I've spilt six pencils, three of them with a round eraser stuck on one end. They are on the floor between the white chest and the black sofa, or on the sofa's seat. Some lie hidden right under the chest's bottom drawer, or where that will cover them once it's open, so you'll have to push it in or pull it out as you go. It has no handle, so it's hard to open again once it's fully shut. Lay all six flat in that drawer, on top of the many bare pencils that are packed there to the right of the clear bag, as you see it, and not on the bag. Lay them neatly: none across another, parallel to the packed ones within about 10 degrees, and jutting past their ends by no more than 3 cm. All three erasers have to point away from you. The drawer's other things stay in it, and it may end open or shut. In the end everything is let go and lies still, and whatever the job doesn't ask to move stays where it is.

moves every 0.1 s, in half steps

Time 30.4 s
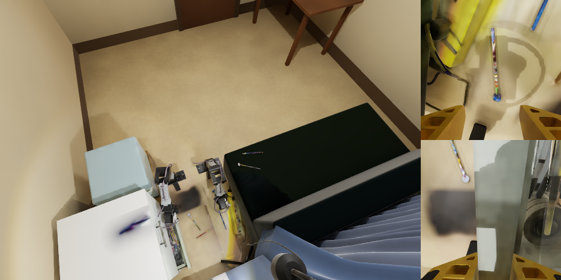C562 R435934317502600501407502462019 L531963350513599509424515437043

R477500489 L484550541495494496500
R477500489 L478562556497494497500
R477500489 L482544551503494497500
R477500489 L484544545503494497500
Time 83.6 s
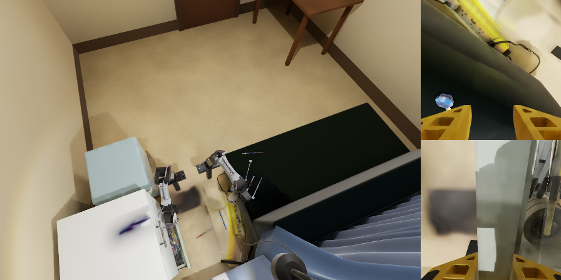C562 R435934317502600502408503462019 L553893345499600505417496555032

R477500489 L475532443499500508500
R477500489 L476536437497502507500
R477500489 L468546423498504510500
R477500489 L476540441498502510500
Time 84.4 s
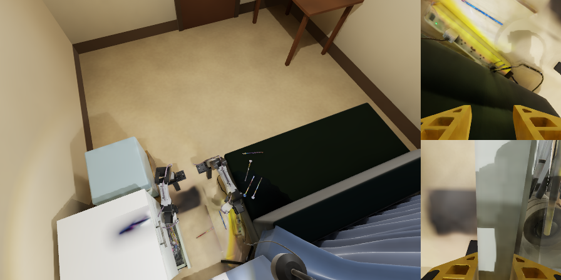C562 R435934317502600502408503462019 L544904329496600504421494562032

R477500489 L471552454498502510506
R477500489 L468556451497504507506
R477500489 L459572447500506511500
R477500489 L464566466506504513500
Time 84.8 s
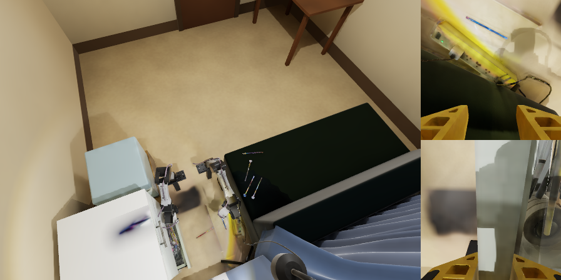C562 R435934317502600502408503462019 L539911320494600500425496566038

R477500489 L464570473506502513500
R477500489 L462572466501502509500
R477500489 L453584462500506511500
R477500489 L459572479506504511500
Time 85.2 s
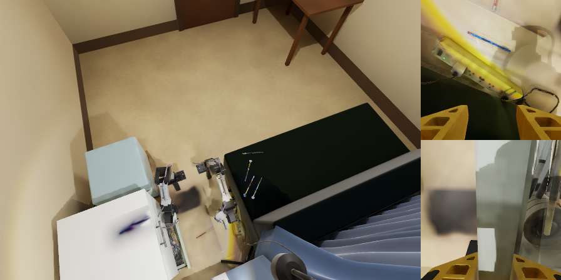C562 R435934317502600502408503462019 L533919314493600497428497569038

R477500489 L459576484508504512500
R477500489 L459580477504504512500
R477500489 L453592473502504512500
R477500489 L458578487506502511500
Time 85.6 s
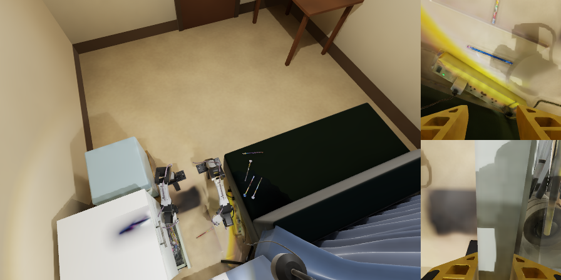C562 R435934317502600502408503462019 L528928309491599495431498573038

R477500489 L459578490506504511505
R477500489 L458580481504504512505
R477500489 L451594476504506512500
R477500489 L458580492506504511500
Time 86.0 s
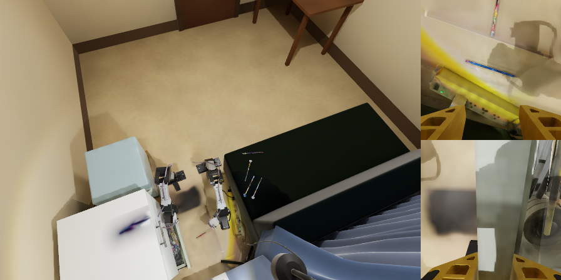C562 R435934317502600502408503462019 L522937304489599493435498576042

R477500489 L461578491504504510500
R477500489 L460580486503504510500
R477500489 L454596482502506512500
R477500489 L460584497508504512500
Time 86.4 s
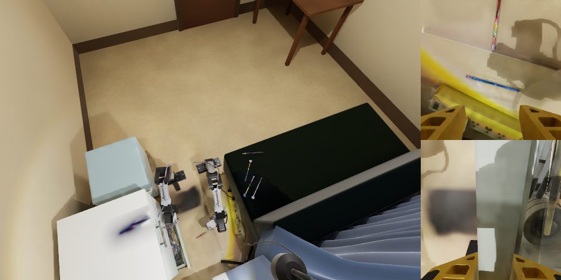C562 R435934317502600502408503461019 L517946300487599491438499579042

R477500489 L461580495506504511500
R477500489 L462580483503504510500
R477500489 L456590476500506511500
R477500489 L461574485503504510500
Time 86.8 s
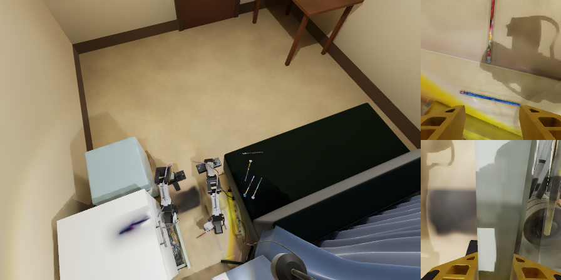C562 R435934317502600502408503461019 L511957298484598492442497581042

R477500489 L462570481501504509500
R477500489 L465570469494504509500
R477500489 L458584464494506510500
R477500489 L465572484501504509500
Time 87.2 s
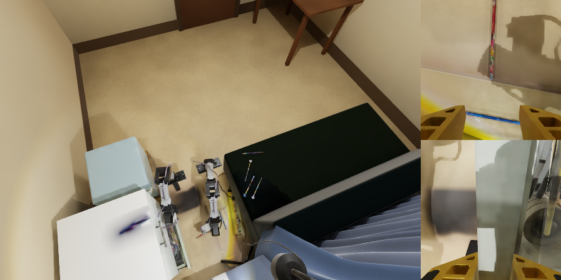C562 R435934317502600502408503461019 L507964294482598488444500583042

R477500489 L467576487503504510500
R477500489 L467578476498504510500
R477500489 L464584471496504509500
R477500489 L468574489501504509500
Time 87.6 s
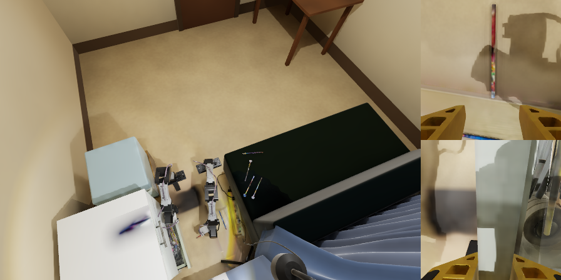C562 R435934317502600502408503461019 L502976291480597488448500585042

R477500489 L474568496501502509500
R477500489 L482560491499500508500
R477500489 L485558490500500506500
R477500489 L486558497502500507500
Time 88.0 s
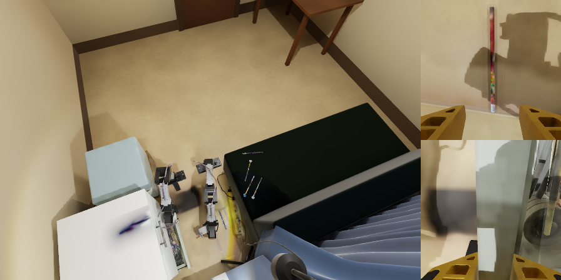C562 R435934317502600502408503461019 L500982289478597487449501586042

R477500489 L485554500502500507500
R477500489 L487546501502500505500
R477500489 L487542499502500505500
R477500489 L488540497502500505500
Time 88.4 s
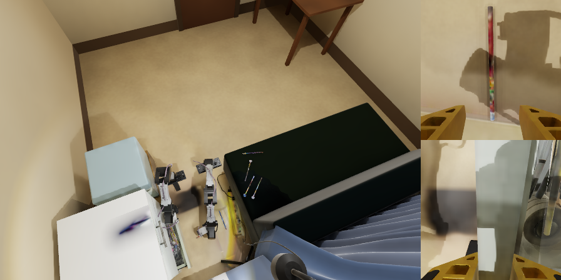C562 R435934317502600502408503461019 L499986289478597487449500586042

R477500489 L487542499502500505500
R477500489 L488544502504500506500
R477500489 L490538504504500506500
R477500489 L491532505504498506500
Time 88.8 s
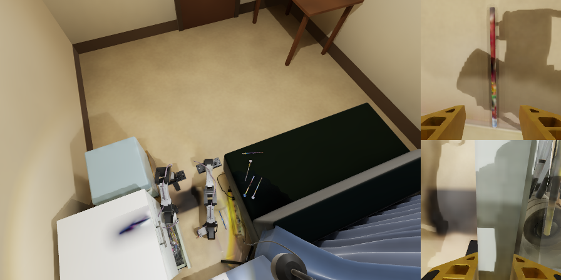C562 R435934317502600502408503461019 L498989288478597486450501587042

R477500489 L491528507504498506500
R477500489 L491526507502498505500
R477500489 L491526507504498506500
R477500489 L492528510504498506500
R477500489 L493524508504500506500
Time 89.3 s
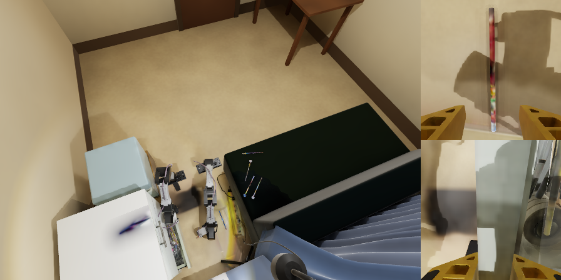C562 R435934317502600502408503461019 L498991288476596487449500586042

R477500489 L495516507
R477500489
R477500489 L499496497
R477500489 L501496498
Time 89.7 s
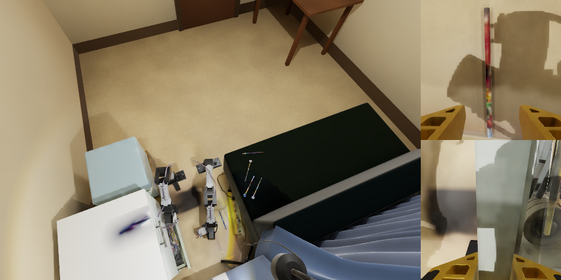C562 R435934317502600502408503461019 L497992289475596487450498586042

R477500489
R477500489
R477500489
R477500489
R477500489 L501516496
R477500489 L500536494
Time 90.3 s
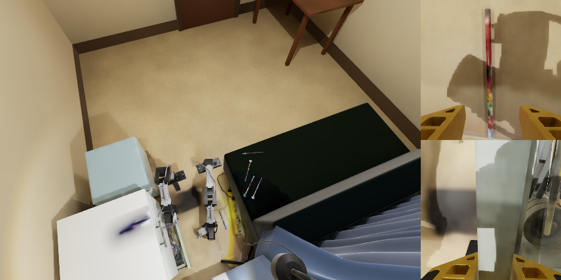C562 R435934317502600502408503461019 L497992288475596487450498586042

R477500489 L500554496
R477500489 L497564507
R477500489 L497548512
R477500489 L497538507
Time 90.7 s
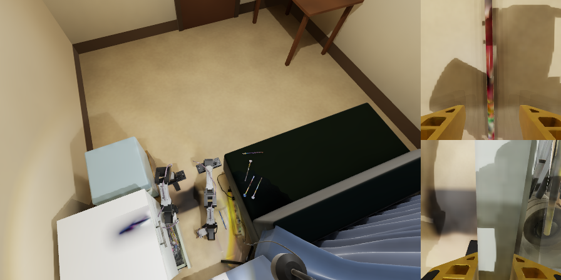C562 R435934317502600502408503461019 L497999288475596487450498586042

R477500489 L498530499500502500500
R477500489 L497528497
R477500489 L498530506
R477500489 L496530509
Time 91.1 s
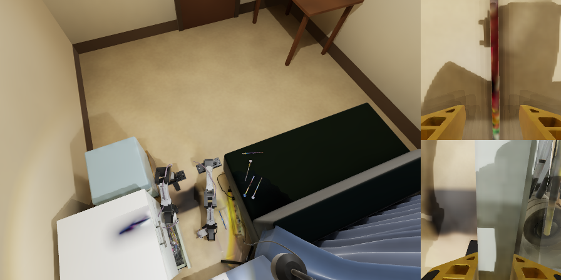C562 R435934317502600502408503461019 L497999287475596487450499586042

R477500489 L496528509
R477500489 L497524507
R477500489 L498524506
R477500489 L498522506
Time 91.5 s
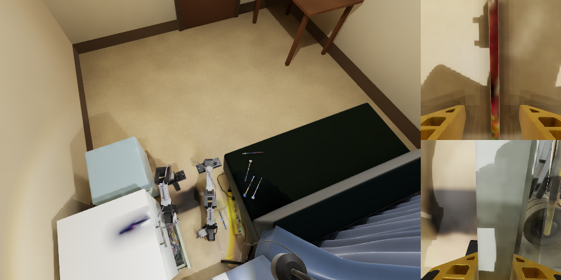C562 R435934317502600502408503461019 L497999287475596487450499586042

R477500489 L497516507
R477500489 L496512509
R477500489 L497508507
R477500489 L497508507
R477500489 L497508507
R477500489 L498508506
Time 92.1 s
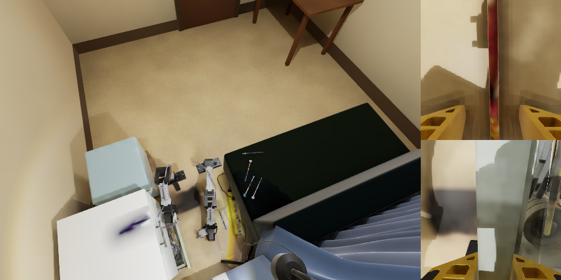C562 R435934317502600502408503461019 L497999287475596487450498586042

R477500489 L498506506
R477500489 L499504504
R477500489
R477500489 L499502504
R477500489
R477500489 L499502504
R477500489 L499502504
R477500489 L499502504
R477500489
R477500489
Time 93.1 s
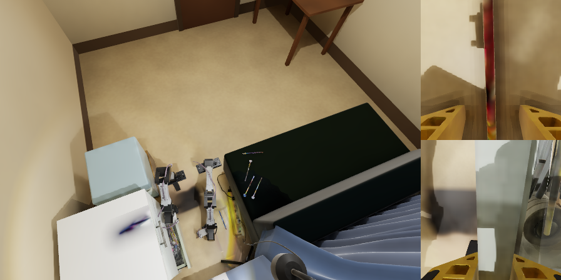C562 R435934317502600502408503461019 L496999287475596487450498587042

R477500489
R477500489 L503502503
R477500489 L503502503
R477500489 L503502503
R477500489 L503502503
R477500489 L503502503
R477500489 L501502503501500498460
R477500489 L501502503501500498460
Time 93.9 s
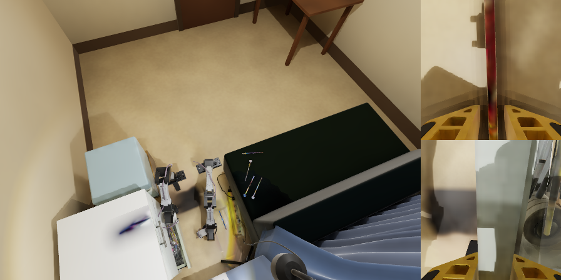C562 R435934317502600502408503461019 L496999287475596487451499587012

R477500489 L502502505503500499483
R477500489 L502502505
R477500489 L503502503
R477500489 L503502503
R477500489
R477500489
R477500489
R477500489
R477500489
R477500489
R477500489
R477500489
R477500489 L504472501500498500495
R477500489 L506442502500496500495
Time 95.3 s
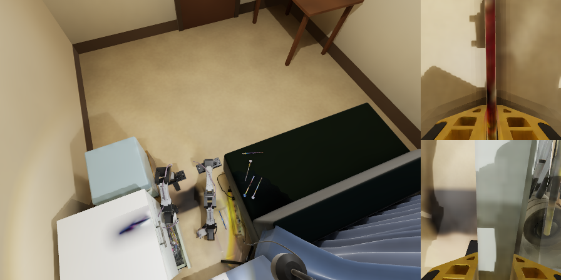C562 R435934317502600502408503461019 L496999288474596487451498587006

R477500489 L512416503501490498495
R477500489 L522390483494484498495
R477500489 L530366458488478497496
R477500489 L525378437481480499496
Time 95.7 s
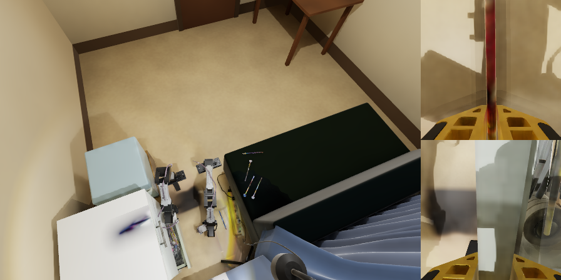C562 R435934317502600502408503461019 L497999297476597496447490585006

R477500489 L534376436480476501495
R477500489 L537380455485472500496
R477500489 L543376468489466500496
R477500489 L536394458487472501496
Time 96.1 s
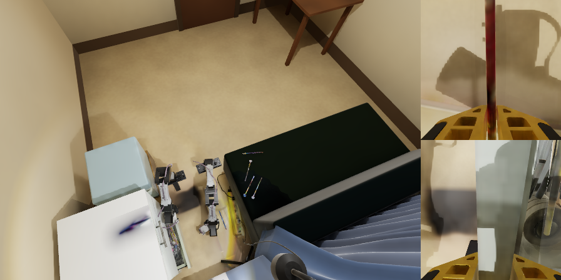C562 R435934317502600502408503461019 L502990297477597493439491578006

R477500489 L539388457487470501496
R477500489 L540384469488468502496
R477500489 L546374477491464501496
R477500489 L539390468487470499496
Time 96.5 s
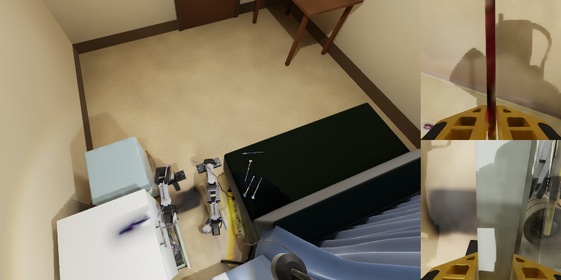C562 R435934317502600502408503461019 L507980297478597491429490570006

R477500489 L541390467487468499496
R477500489 L543390478489466500496
R477500489 L550382483491462501496
R477500489 L557374482488458502496
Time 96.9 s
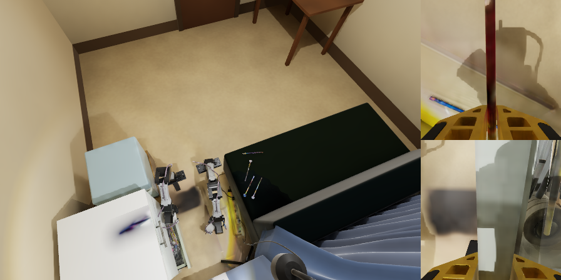C562 R435934317502600502408503461019 L512970299479597490420489559006

R477500489 L558372480487456501496
R477500489 L554378483488458502495
R477500489 L554380489491458501496
R477500489 L554382494491458501496
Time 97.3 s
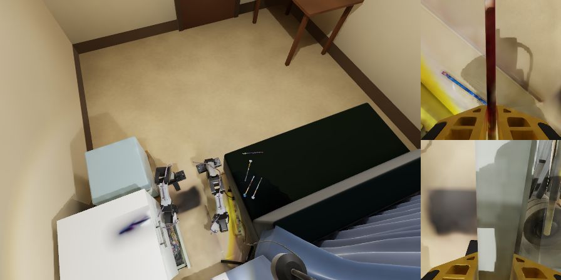C562 R435934317502600502408503461019 L520957301481597488410487542006

R477500489 L552386493489458500495
R477500489 L556384494487458501496
R477500489 L557382497487458501496
R477500489 L554386500488460502496
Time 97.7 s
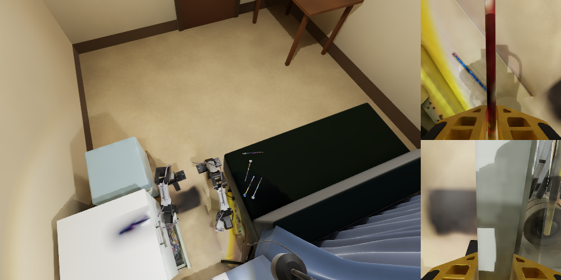C562 R435934317502600502408503461019 L527946303482597486404486525006

R477500489 L556386501487458501496
R477500489 L557388503487458501495
R477500489 L554390504487458499496
R503500499 L557390508487458501496
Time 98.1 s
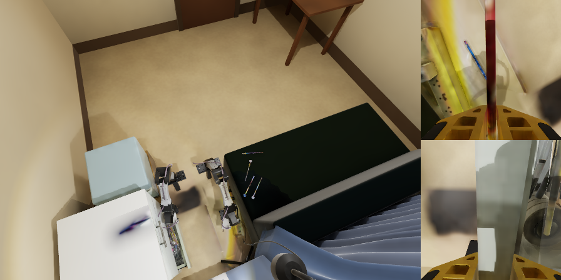C562 R435934317502600502408503461019 L534937306483597484402485509006

R527500508 L558390510485458500496
R545500516 L560390511483460500496
R566502528 L563390514483460500495
R594500539499500491490 L561392520483460500496
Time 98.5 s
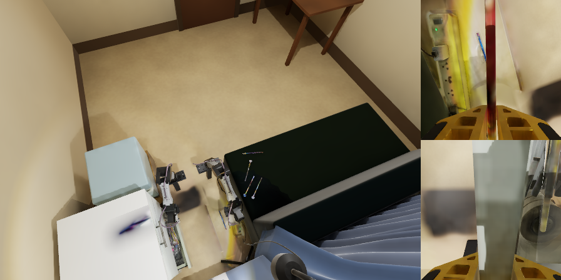C562 R436934318495600500407496463019 L543926312486597481402483488006

R612500549502500490490 L563396521481460499496
R621500552503500488490 L566398524479462498496
R618500549503500488490 L566402528478462500496
R613500547503500488490 L567406533478462500496
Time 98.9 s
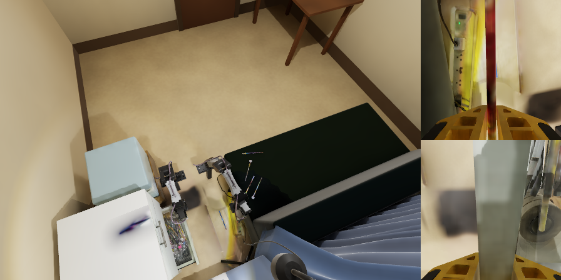C562 R451934324494600500407495463019 L554917318489596475406482471006

R580500536503500488490 L545424522483472500495
R580500536503500488490 L520440508486484499496
R586500538503500488490 L504452495486492499496
R595500542504500491490 L500454489486494497495
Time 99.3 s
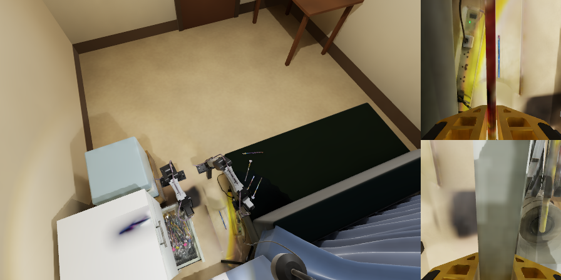C562 R461934327495600499407495463019 L558914321491596473409481464006

R610500548504500491490 L501454492486496497496
R618500549504500491490 L501454492486496497496
R616500548504500491490 L501458492486496497495
R613500547504500491490 L502472494490496498496
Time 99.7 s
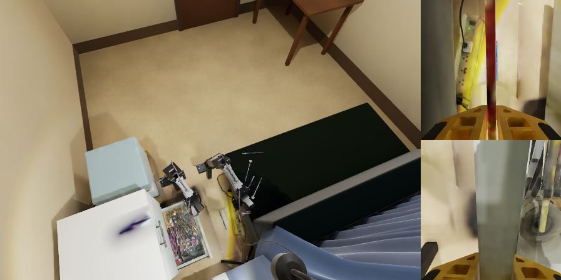C562 R475934333495600499407495463019 L558909320492595468409480464006

R609500545504500491490 L503490497
R607500545504500491490 L502504501
R611500546504500491490 L504506501
R611500546504500491490 L504504501
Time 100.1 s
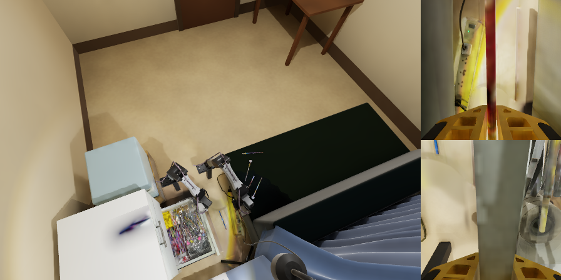C562 R486934337495600499407495463019 L558908320492594467409480463006

R605500544504500491490
R588500537504500491490
R575500532504500491490
R566500528504498491490
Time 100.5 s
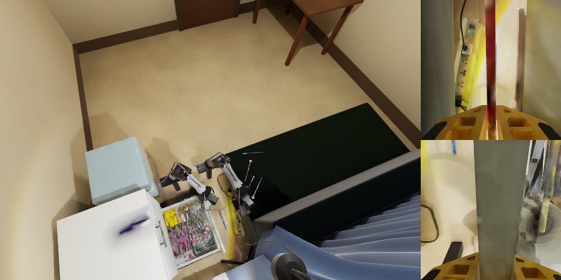C562 R496934342496600499407495463019 L558908320492594467409480463006

R562500527505498493490
R561500524505500493490
R559500524504498491490
R554500521504498491490
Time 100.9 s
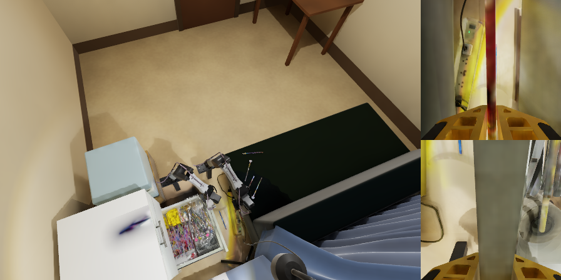C562 R501934344495600499407495463019 L558908320492594467409480463006

R549500522504498491490
R552500521504498491490
R556500522504498491490
R554500521504498491490
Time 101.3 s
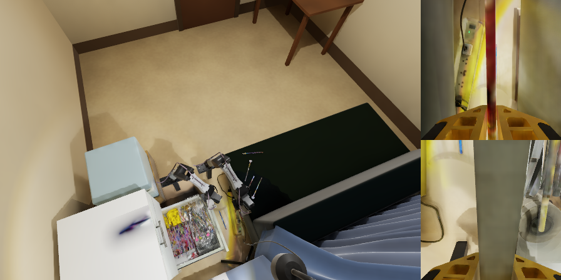C562 R502934344494600499407494463019 L558908320492594467409480463006

R554500521504498489490
R554500521504498489490
R554500521504498489490
R554500521505498487490
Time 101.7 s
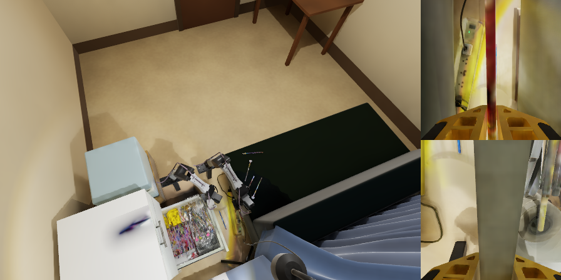C562 R502934344493600499407493463019 L558908320492594467409480463006

R554500521505498487490
R554500521505498487490
R554500521505498487490
R526500510505498487514
R498500499505498487500
R492500499505498487500
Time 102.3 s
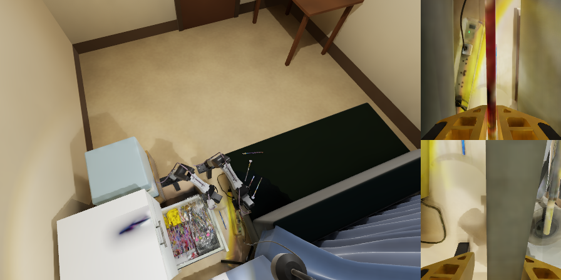C562 R501936345494600500407495463032 L558908320492594467409480463006

R488496504506496491508
R509482495501496487508
R517476494499496487500
R517476494499496487500
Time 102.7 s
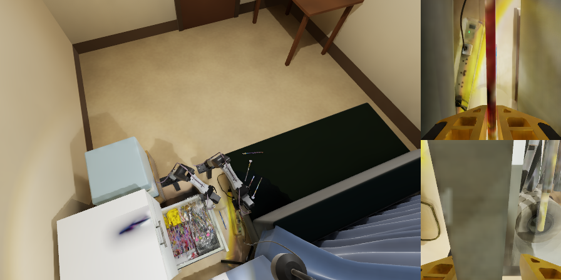C562 R499937345493600501407494464039 L558908320492594467409480463006

R517478494499496487500
R517478496499496487500
R512460496500498489500
R506446500502498494500
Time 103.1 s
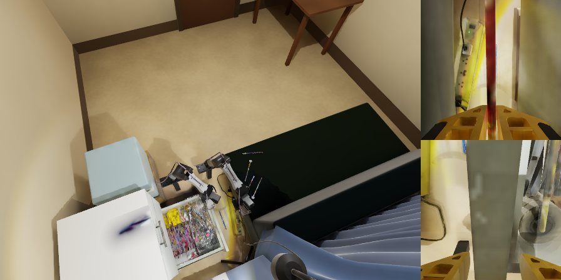C562 R500934345497600500407497462039 L558908320492594467409480463006

R508430486
R520418467501500496500
R529412453498500493500
R527420442500500494500
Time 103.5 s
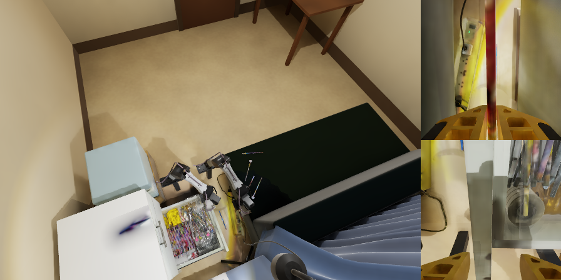C562 R500922341495600503407496463039 L558908320492594467409480463006

R524428434501498496500
R523438425503498497500
R519470447
R512482449506496502500
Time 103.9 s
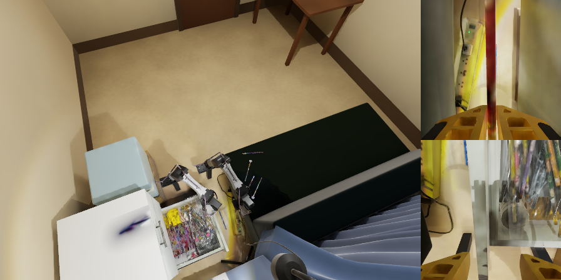C562 R502911331497600503407498464039 L558908320492594467409480463006

R503478443509496506500
R504468424507496505500
R507480440
R495474431 L494474493502502501496
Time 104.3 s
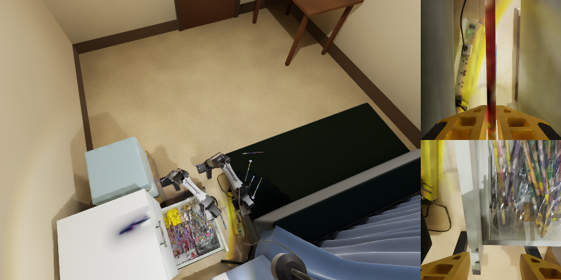C562 R500904321494600507407497464039 L558908320492594467409479463006

R477462418 L486448486
R464456412496496499496 L472440463502504501496
R457460423493496497500 L462442440498506499496
R455464441492494499500 L442456430501506503496
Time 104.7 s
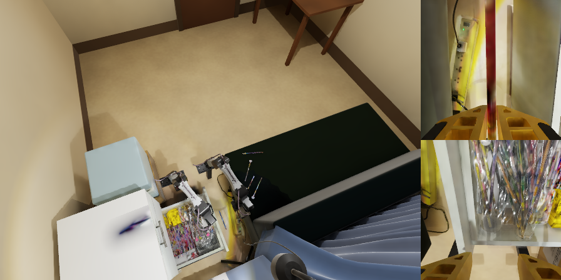C562 R493895310496600506406499465036 L554902316489595471409479464006

R473476459494492500500 L456474448
R463472468490494498500 L455482452499500502496
R449464476488494497500 L446484451499500502496
R433448480484496496500 L436486444501502503496
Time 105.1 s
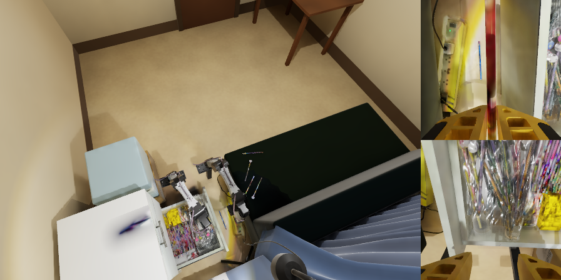C562 R488892306498600505407500464036 L547901310487595473409477465006

R446454485484496498500 L445486454
R448456496482496497500 L446490457499500502496
R442464505482496497500 L442492457499500504496
R429458511482496497500 L433494452499500504496
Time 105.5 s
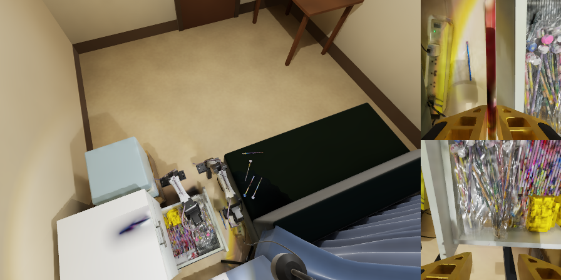C562 R477884305503600495407501464036 L536903303484595475409476467006

R442464505484498498500 L443492460
R446466511482496497495 L440494461497500503496
R443472518482496497495 L436496460
R430466526482496497500 L428498454495498502496
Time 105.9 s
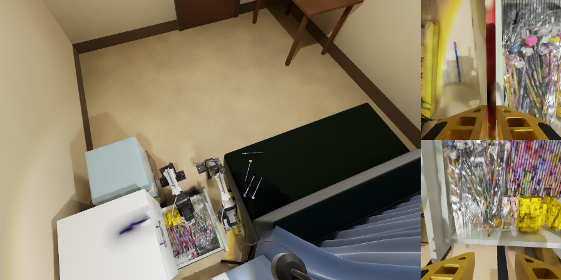C562 R467878308507599485407501463031 L527905299482595475409474468006

R448470516484496498500 L439498465
R453472520483496495500 L438504467499500504496
R450478528483496495500 L436502462
R438474538483498493500 L426504458495498502496
